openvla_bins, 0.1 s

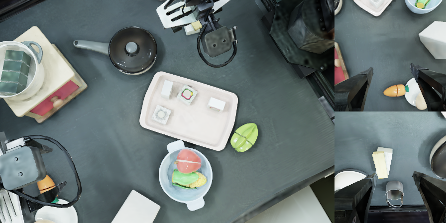R 50 -209 663, -2 4 100, -91 41 -3, 55. L -207 103 534, 49 -7 87, 40 90 -16, 59. Camera 723, 0 -17 -98

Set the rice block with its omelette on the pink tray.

129 123 130 128 128 132 236 128 128 128 128 128 128 255
